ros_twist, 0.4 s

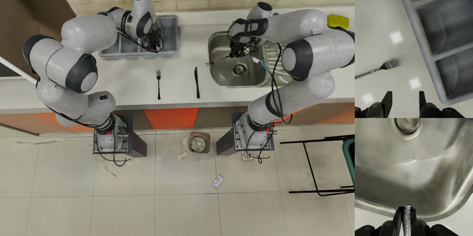R 396 -312 134, -8 18 -98, -93 -37 1, 17. L 399 127 212, -4 -9 -100, 94 -35 0, 40. Camera -291 13 1241, 26 1 -96, -2 -100 -1

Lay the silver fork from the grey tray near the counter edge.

right_twist: {linear: {x: 0.018, y: 0.147, z: 0.000}, angular: {x: 0.01, y: -0.02, z: -0.33}}
right_gripper: {position: 0.000}
left_twist: {linear: {x: 0.017, y: -0.127, z: 0.007}, angular: {x: -0.15, y: 0.04, z: 0.34}}
left_gripper: {position: 0.040}
